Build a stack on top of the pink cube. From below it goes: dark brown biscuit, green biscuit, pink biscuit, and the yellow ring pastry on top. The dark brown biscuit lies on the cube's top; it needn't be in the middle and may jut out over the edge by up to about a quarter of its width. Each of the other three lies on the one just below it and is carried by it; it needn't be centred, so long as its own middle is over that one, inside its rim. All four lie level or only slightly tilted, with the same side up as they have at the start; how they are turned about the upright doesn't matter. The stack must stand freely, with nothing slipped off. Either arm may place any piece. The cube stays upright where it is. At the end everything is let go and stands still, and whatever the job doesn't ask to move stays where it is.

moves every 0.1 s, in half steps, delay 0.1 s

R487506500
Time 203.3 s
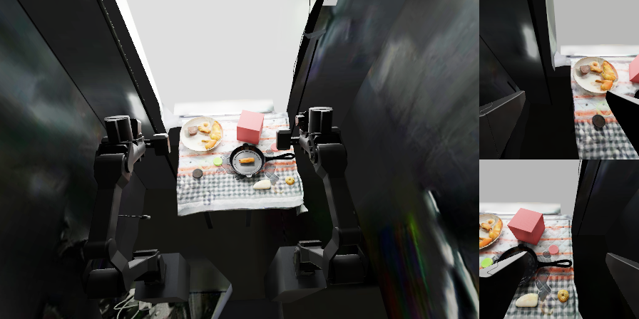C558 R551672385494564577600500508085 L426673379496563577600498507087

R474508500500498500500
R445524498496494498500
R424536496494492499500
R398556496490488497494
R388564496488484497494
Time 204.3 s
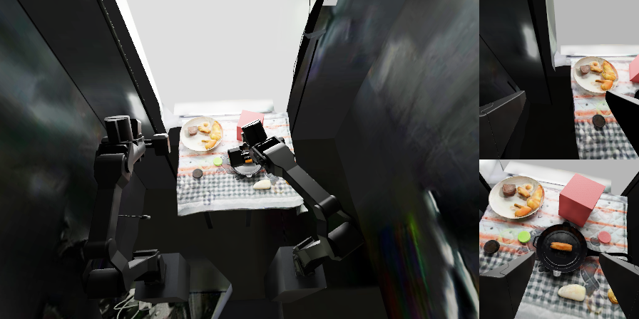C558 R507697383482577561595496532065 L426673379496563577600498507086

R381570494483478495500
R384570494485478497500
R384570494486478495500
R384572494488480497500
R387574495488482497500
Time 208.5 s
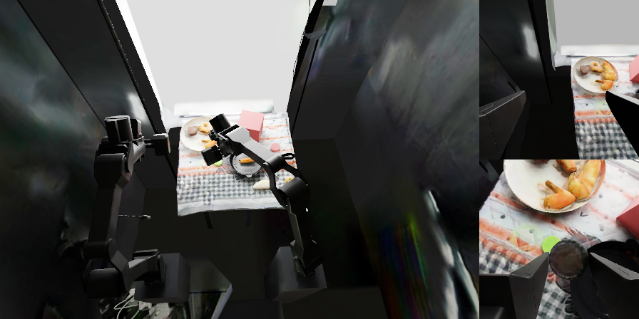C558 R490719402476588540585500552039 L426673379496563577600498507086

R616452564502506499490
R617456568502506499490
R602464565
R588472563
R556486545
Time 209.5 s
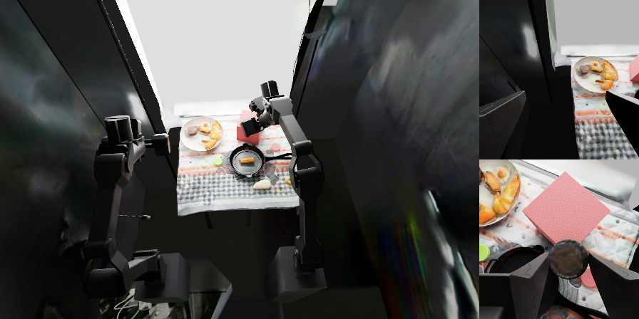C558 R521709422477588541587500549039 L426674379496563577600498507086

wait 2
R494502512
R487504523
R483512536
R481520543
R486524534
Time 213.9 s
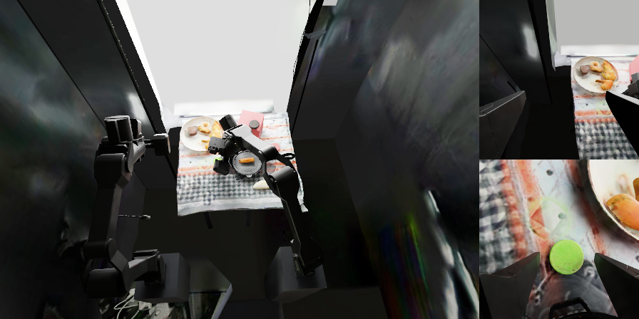C558 R478741399452587508516500599059 L426673379496563577600498507086

R498504501500500500472
R500502500500500500484
hold
hold
hold
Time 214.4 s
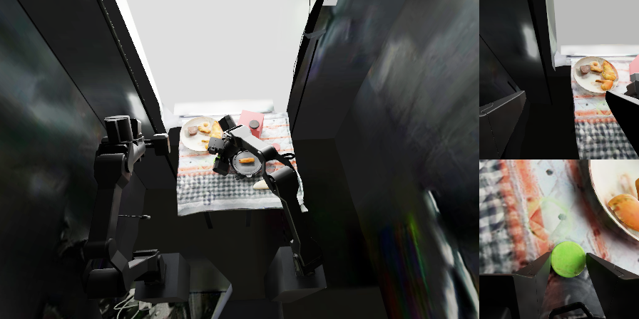C558 R478741399452587508517500599036 L426673379496563577600498507086

R503488500500500500465
R506480501
R521456507500508500467
R538438513500514500467
R564424523501534502467
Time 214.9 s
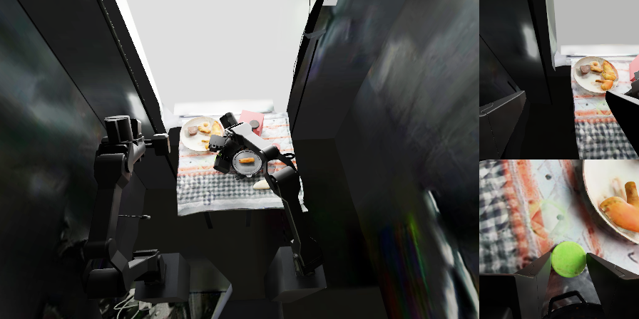C558 R481734400452587510521500598035 L426674379496563577600498507086

R583416531501552502490
R596422539500568500490
R600426541498572501490
R603432547500572503490
R604438551500570503490
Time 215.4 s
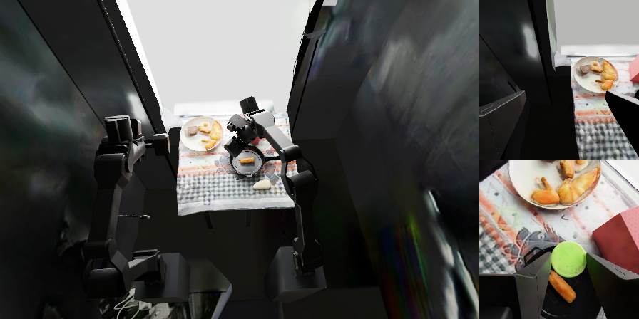C558 R504715411465587533569500572035 L426674379496563577600498507086

R591450551501554502490
R578462548500540500490
R550480537500520500490
R531492529500508500490
R511500514
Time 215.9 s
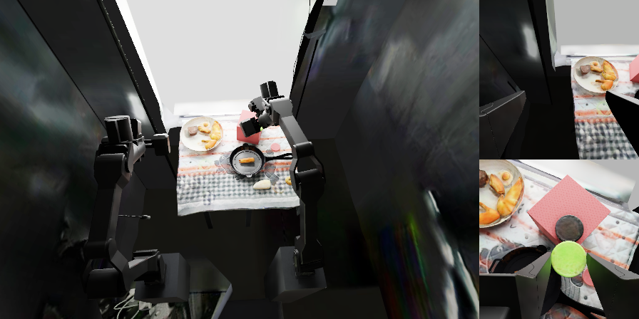C558 R521708422477587543588500548035 L426674379496563577600498507086

R504500505
hold
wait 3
R493498511
R488504520
R480510533
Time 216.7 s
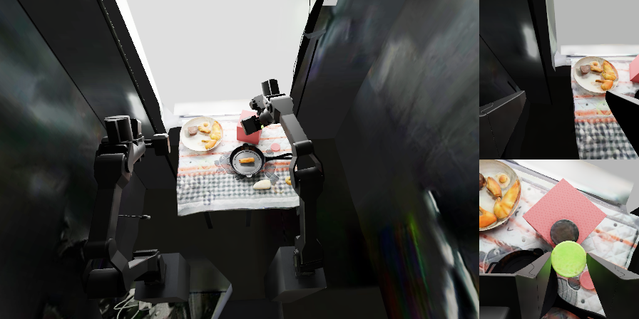C558 R520708424476587543587500549035 L426674379496563577600498507086

R477520538
R482522532
R490524520
R495520509
R498518504
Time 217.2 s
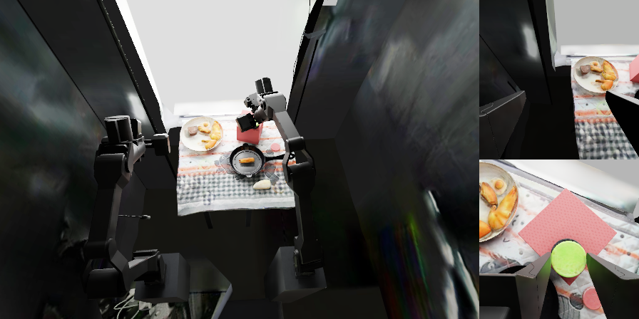C558 R516713431476587542587500549035 L426674379496563577600498507086

R498508501502500499522
R500506500500500500522
R501500502500500500521
hold
hold
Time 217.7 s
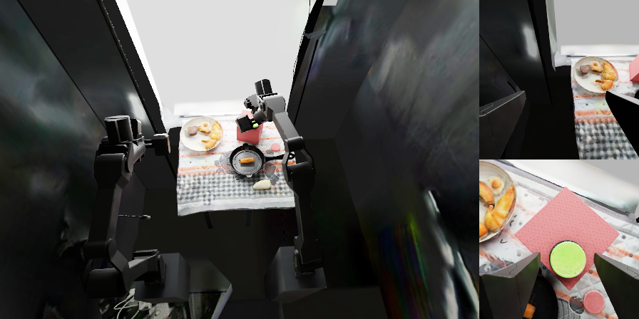C558 R516714431477587543587499549054 L426674379496563577600498507086

hold
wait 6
R507494492
R512488483
R537492463500506500500
R557500450501510502500
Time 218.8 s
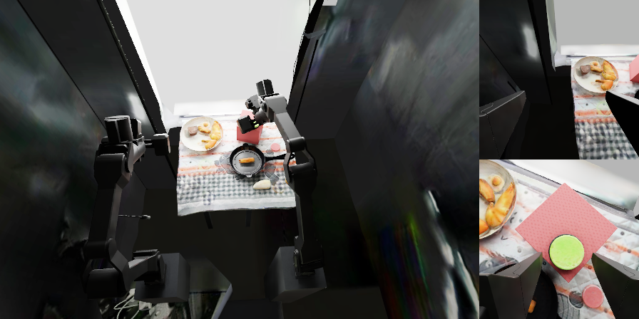C558 R519713427477587543588500548054 L426674379496563577600498507086

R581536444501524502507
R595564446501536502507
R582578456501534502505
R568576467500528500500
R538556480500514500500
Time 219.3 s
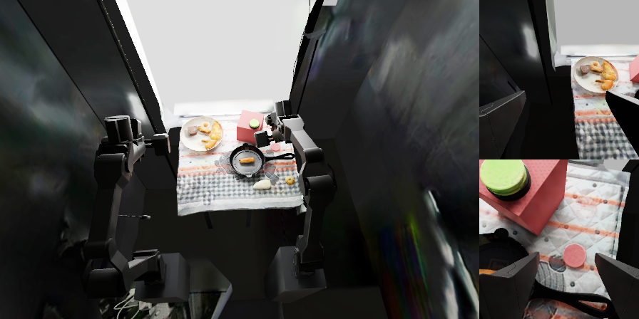C558 R539727416487587548597500526060 L426674379496563577600498507086

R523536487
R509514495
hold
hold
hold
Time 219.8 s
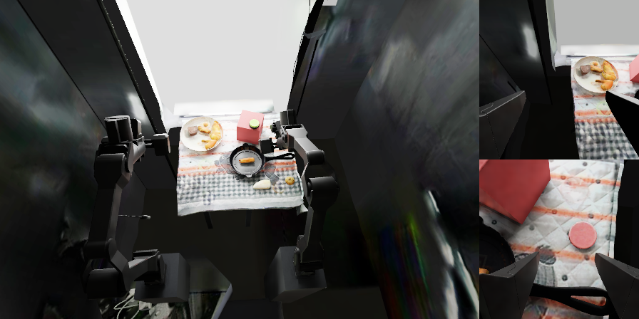C558 R542731414489587549597500523060 L426674379496563577600498507086

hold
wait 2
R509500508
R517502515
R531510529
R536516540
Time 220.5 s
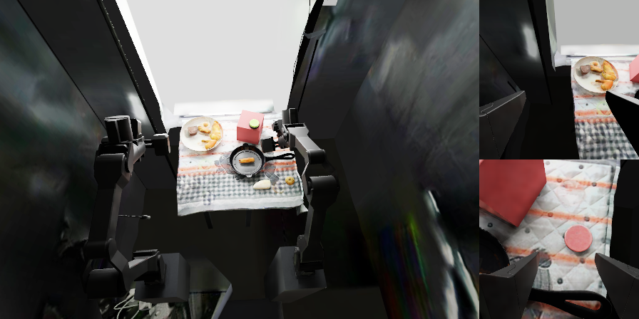C558 R545732417489587549597500523060 L426674379496563577600498507086

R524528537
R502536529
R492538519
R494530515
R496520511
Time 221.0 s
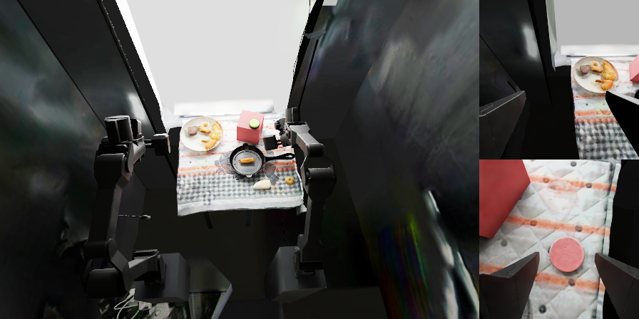C558 R547739424488587548597500524060 L426674379496563577600498507086

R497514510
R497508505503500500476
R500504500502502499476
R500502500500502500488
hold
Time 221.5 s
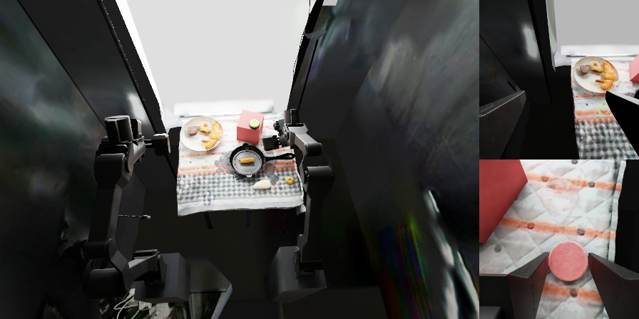C558 R547741425489586549597499523040 L426674379496563577600498507086

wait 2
R499502498500500500506
R499490498500500500490
R499480498
R489450496
R478428492
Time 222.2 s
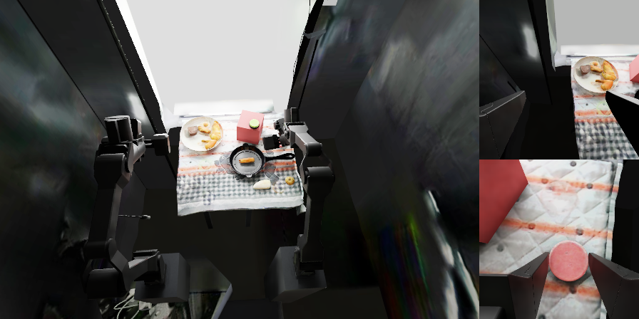C558 R546738424489586549597500523040 L426674379496563577600498507086

R460406485
R444394483
R427396481
R418398483
R417422491
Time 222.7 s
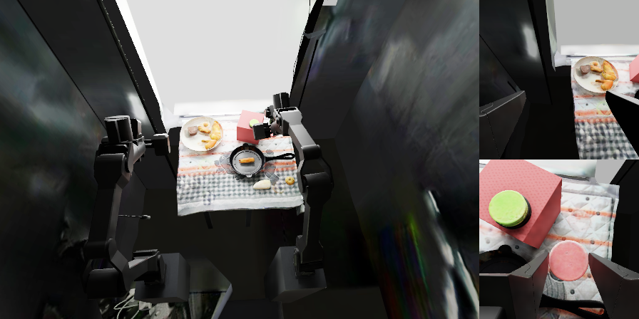C558 R531713421489586549597499523040 L426674379496563577600498507086

R423440499500500503490
R445470505
R463490508
R485498507
R495500504
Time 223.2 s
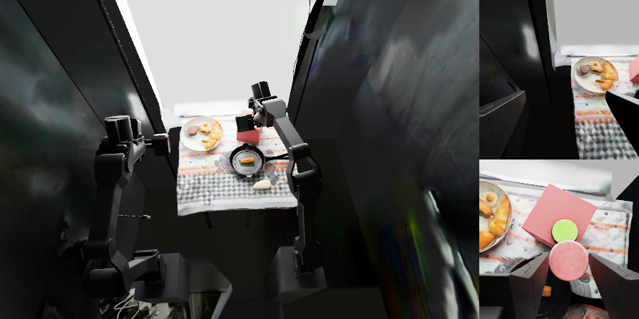C558 R518706422488586549597500524039 L426674379496563577600498507086

R500498500
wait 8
R497502510
R497504522
R491510537
R490516549
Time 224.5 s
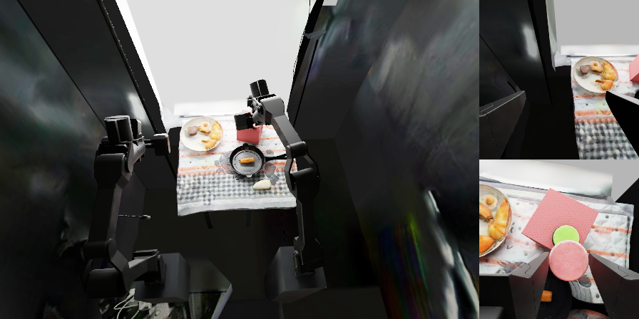C558 R517706426488586549597500523039 L426673379496563577600498507086

R492520539
R496522524
R499520511
R499516506
R498508501502500499522
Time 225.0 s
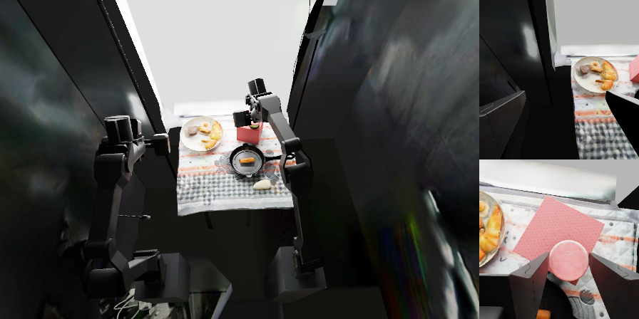C558 R516712432489587549597500523039 L426673379496563577600498507086

R498504501502500499522
R497502500500498500516
hold
hold
hold
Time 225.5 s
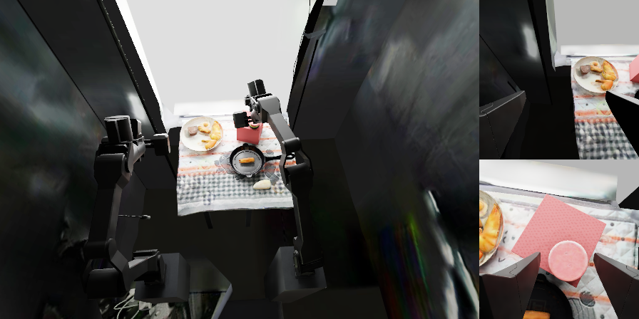C558 R516712432489586549597499523058 L426673379496563577600498507086

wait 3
R503496490
R506490482
R519494457
R535496437
R551510412499502498500
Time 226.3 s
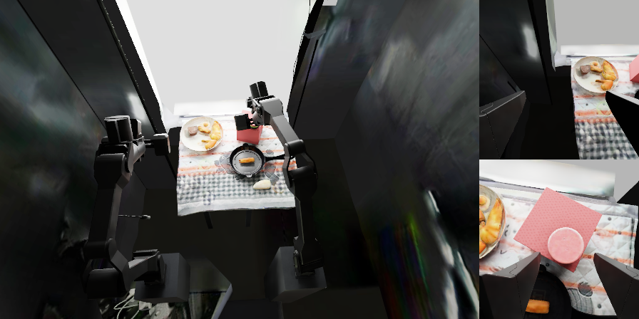C558 R520711424489586549597499523058 L426673379496563577600498507086

R563518399
R567528394500504500500
R571536396
R571540396
R571544399500502500500
